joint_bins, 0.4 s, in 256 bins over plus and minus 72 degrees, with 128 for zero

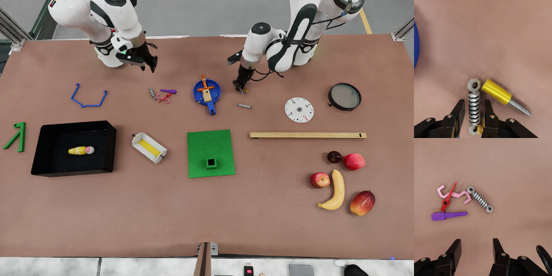R joints 55 -31 -1 -172 -1 142 69, 177 -278 149, 0 0 -100, -24 -97 0, 47. L joints -48 10 -4 -160 34 177 55, 200 190 20, 7 -9 -99, -62 77 -12, 30. Camera 819 26 939, -33 -2 -94, 0 100 -2

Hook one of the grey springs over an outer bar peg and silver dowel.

128 128 128 128 128 128 128 135 129 128 128 128 128 128 128 83
